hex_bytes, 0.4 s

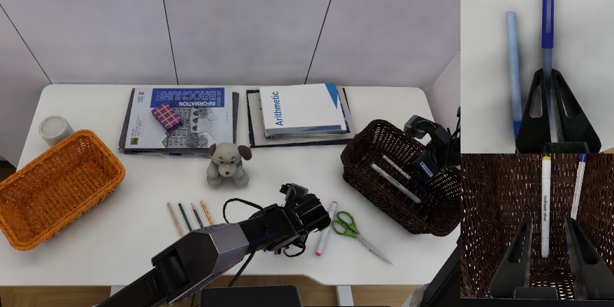R 449 754 396, -26 93 27, 72 0 69, 32. L 153 859 269, 22 91 34, 91 -6 -42, 8. Camera 873, 1 87 49, 100 -2 0

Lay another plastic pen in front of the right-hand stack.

6FB80A9B97F369A7F3C458387F577C7EC7FC7F2C2E
